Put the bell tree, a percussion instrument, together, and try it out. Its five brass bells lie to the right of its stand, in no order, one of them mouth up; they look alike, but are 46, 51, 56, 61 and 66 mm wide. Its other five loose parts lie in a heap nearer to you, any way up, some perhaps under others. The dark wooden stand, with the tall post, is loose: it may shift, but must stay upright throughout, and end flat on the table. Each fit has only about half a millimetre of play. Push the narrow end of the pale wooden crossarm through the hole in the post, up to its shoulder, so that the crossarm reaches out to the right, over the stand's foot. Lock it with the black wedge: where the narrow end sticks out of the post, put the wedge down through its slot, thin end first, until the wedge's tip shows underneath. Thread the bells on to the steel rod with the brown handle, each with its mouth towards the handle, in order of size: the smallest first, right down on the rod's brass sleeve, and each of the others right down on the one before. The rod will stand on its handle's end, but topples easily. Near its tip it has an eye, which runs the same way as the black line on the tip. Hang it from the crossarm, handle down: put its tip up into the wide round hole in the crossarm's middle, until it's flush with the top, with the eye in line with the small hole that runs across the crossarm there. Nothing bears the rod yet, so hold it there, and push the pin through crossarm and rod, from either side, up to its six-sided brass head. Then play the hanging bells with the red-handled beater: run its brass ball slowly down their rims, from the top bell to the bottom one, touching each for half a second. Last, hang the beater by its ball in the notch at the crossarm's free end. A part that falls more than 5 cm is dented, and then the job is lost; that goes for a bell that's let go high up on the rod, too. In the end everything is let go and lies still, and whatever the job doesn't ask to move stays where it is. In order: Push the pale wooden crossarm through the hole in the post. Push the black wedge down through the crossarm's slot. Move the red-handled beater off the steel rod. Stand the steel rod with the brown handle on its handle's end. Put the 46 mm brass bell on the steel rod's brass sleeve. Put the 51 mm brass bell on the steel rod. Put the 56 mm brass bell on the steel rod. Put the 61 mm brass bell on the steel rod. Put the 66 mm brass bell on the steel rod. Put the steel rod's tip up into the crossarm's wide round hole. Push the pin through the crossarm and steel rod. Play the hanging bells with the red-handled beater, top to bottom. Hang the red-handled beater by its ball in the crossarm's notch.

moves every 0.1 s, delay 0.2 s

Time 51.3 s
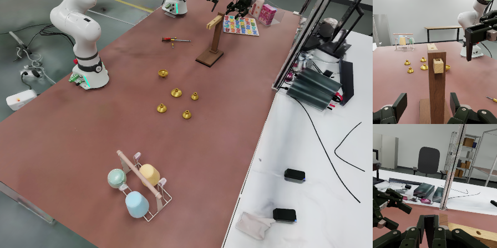C553 R556631585583519447449485415018e416585541 L579655588436526428426501567070e545566694

R519473473506504480490
R514482479505503485490
R509488485503502489490
R506490490502501492490
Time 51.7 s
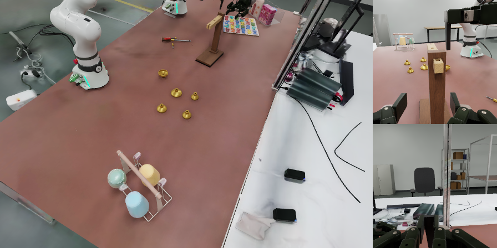C553 R563626578583505445445502417018e417586541 L579655588436526428426501567070e545566694

R503491492501501495490
R502491493500501497490
R501490493
R501488493
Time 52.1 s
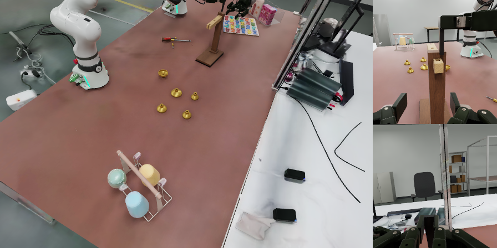C553 R564628578583503445445506417018e418588542 L579655588436526428426501567070e545566694

R501486492
R501484492
R501483492
R501483492
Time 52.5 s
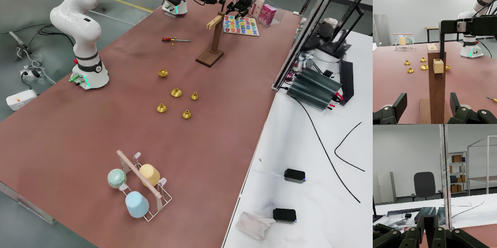C553 R564630578583502445445506417018e418589542 L579655588436526428426501567070e545566694

R501483492
R501485492
R499490494
R498494496
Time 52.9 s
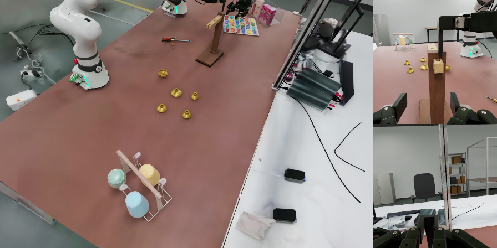C553 R564627577583501444444506417018e418588542 L579655588436526428426501567070e545566694

R497497497
R497498498
R497500498
R497501498
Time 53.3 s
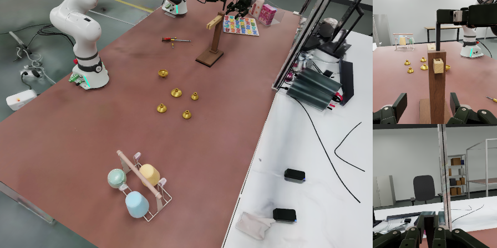C553 R565625576583500444444507417018e418588542 L579655588436526428426501567070e545566694

R497503497
R497503497
R498503498
R498501499
